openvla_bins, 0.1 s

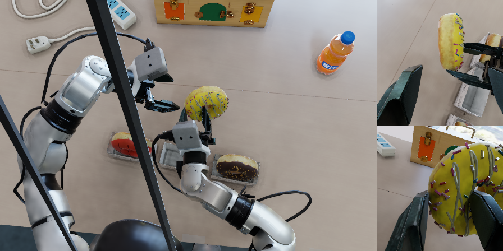R 13 -32 832, 0 -92 40, 97 -10 -23, 39. L -35 -67 770, 79 15 60, 21 85 -48, 66. Camera 917, 0 -29 -96

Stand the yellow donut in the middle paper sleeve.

126 128 127 131 128 128 0 129 127 128 128 128 127 210
